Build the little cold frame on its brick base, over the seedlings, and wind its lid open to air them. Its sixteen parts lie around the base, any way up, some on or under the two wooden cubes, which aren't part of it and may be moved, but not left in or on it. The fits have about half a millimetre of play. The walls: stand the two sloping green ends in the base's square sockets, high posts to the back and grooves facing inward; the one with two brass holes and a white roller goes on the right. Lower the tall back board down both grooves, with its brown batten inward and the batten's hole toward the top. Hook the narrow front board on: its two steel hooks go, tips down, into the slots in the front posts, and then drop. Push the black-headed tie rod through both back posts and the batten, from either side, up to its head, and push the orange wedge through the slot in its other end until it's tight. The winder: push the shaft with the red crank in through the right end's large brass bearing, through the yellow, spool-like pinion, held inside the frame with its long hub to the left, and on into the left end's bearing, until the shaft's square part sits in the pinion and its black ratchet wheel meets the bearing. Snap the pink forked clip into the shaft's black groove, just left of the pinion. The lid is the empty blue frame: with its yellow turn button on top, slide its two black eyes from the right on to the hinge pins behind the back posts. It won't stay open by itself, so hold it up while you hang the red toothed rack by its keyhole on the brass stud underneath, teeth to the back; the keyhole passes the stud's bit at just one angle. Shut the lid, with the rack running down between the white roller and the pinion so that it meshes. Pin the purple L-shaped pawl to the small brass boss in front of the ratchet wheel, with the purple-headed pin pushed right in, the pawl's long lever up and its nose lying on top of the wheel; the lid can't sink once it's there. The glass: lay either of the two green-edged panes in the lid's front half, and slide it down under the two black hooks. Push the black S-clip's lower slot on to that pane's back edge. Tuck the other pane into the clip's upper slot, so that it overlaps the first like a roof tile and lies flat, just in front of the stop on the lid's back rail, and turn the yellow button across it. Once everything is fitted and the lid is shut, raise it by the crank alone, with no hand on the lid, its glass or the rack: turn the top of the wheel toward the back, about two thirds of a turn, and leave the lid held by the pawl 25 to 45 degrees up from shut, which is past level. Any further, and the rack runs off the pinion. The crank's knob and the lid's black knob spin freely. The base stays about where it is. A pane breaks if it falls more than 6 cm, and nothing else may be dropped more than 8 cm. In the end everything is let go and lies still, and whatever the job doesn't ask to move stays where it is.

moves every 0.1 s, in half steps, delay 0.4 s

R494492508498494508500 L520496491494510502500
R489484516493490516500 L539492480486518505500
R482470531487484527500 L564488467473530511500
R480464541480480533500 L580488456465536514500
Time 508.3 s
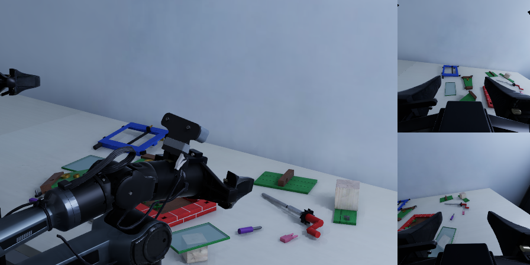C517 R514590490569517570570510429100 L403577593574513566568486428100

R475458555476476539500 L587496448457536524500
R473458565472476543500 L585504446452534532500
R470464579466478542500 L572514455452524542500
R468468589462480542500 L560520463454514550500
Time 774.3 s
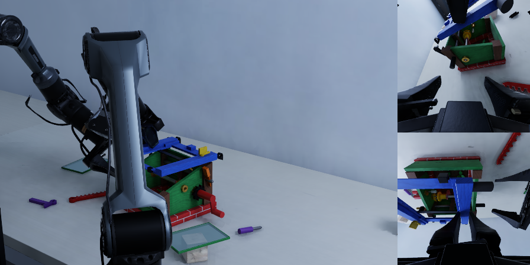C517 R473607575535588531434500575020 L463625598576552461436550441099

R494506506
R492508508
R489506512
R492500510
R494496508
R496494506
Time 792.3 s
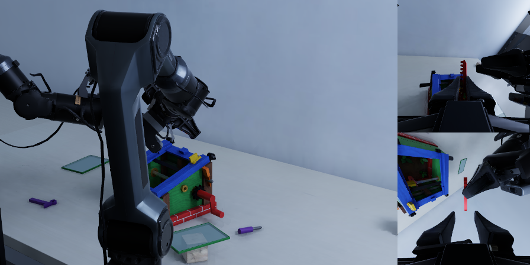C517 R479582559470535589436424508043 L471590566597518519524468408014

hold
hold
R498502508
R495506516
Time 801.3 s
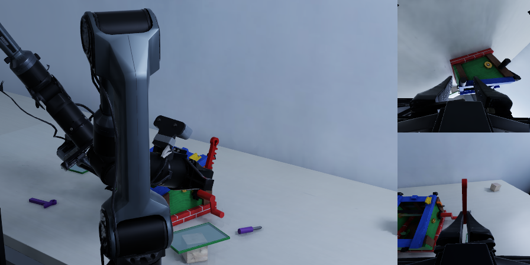C517 R506606528571532564567501426008 L454623571567573484565454560049

L500500500500500500489
L500500500500500500489
L498492498500502500489
L496484498
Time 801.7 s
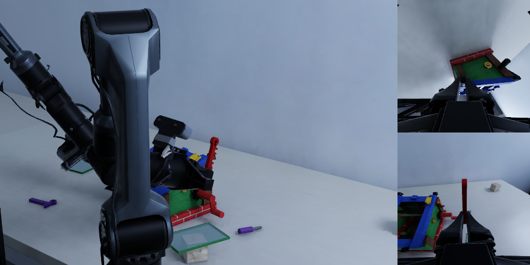C517 R506606528571532564567501426008 L454623571567573484565453560012

L494466496
L492448494
L492428494
L494418498
L498412504
L504410510502498498490
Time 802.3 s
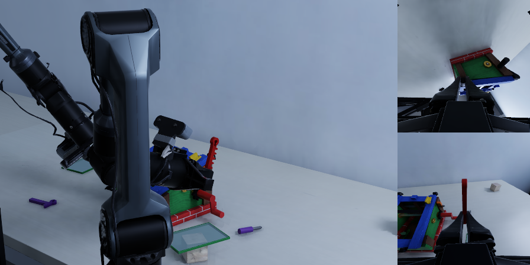C517 R506606528571532564567501426008 L454621571566573484565454560012

L509410514
L511410521
L517414527
L521418531
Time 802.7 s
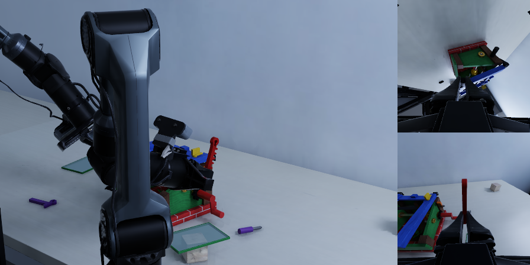C517 R506606528571532564567501426008 L453612570566573483566454560012

L524424533
L528428537
L530440539
L532448542
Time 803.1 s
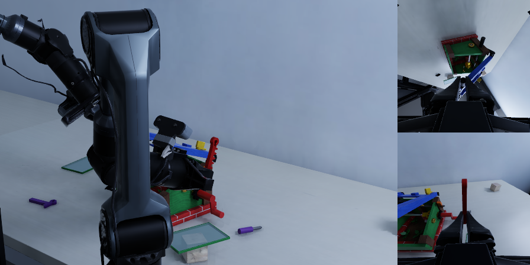C517 R506606528570532564567501426008 L457597572566573482566454560012

R496502508 L530460541
R491502516 L528466539
R478504541 L519476529
R463506568502498502493 L511484523
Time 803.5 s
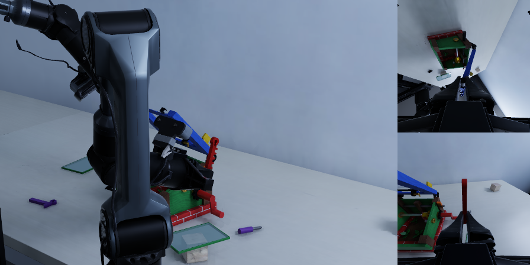C517 R506606528570532564567501426008 L463585578568571484565451559012

R449514594 L501492514
R445520605 L496496508
R455524598 L494498506
R468526585 L494498506
